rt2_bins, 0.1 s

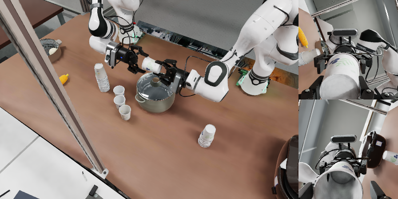R 497 -5 373, -1 100 0, 33 0 -94, 89. L 491 48 375, 2 -100 1, -34 0 94, 56. Camera 1142 422 1090, -51 -33 -80, -53 85 -1

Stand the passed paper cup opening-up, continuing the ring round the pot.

0 128 128 128 128 128 128 0 128 128 128 128 128 128 208
